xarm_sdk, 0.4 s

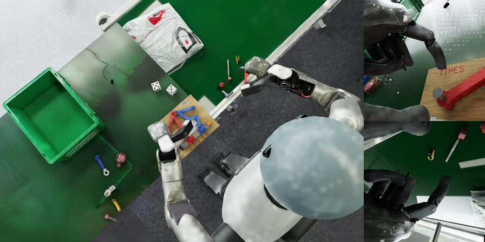R 350 -330 128, 17 17 -97, 98 3 18, 53, tips 96 90 104, 39 160 136, 15 103 70, -4 109 76, -20 105 68. L 421 110 70, 0 0 -100, -97 23 0, 48, tips 97 -99 96, 41 -155 135, 15 -101 70, -3 -112 70, -17 -107 70. Camera 246 168 1236, 14 -12 -98, -68 -73 -1
right.set_servo_cartesian([350.3, -330.3, 128.0, 169.6, -9.5, 93.4])
right.set_gripper_position(504)
right.move_thumb(95.5, 90.3, 104.3)
right.move_index(39.5, 159.7, 136.3)
right.move_middle(14.9, 103.5, 69.9)
right.move_ring(-3.6, 109.0, 76.3)
right.move_little(-19.6, 104.7, 68.3)
left.set_servo_cartesian([421.1, 109.7, 69.6, 179.7, 0.0, -103.2])
left.set_gripper_position(461)
left.move_thumb(97.3, -99.5, 96.5)
left.move_index(41.1, -155.4, 135.0)
left.move_middle(15.2, -101.5, 69.9)
left.move_ring(-2.7, -111.9, 70.1)
left.move_little(-17.1, -106.9, 70.0)

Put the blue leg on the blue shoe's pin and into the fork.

right.set_servo_cartesian([348.7, -341.1, 128.3, 169.6, -9.8, 91.4])
right.set_gripper_position(552)
right.move_thumb(95.5, 90.5, 104.3)
right.move_index(39.5, 159.3, 136.3)
left.set_servo_cartesian([421.3, 110.1, 70.3, 179.7, -0.1, -103.2])
left.set_gripper_position(431)
left.move_middle(15.2, -101.5, 70.0)
